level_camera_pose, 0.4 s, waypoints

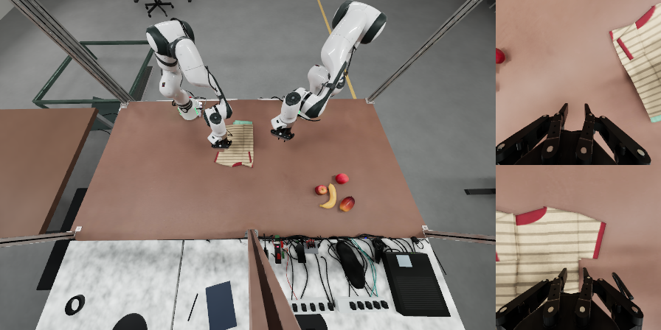R -186 995 522, -2 100 -1, -100 -2 0, 38. L 243 846 510, 10 100 0, -87 9 49, 39. Camera 1040, 0 94 35, 100 0 0
R454749381498600499400498500038 L561711377510600500413509549039

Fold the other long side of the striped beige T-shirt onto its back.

R454748380499600500400499501038 L579705377504600500420503559038
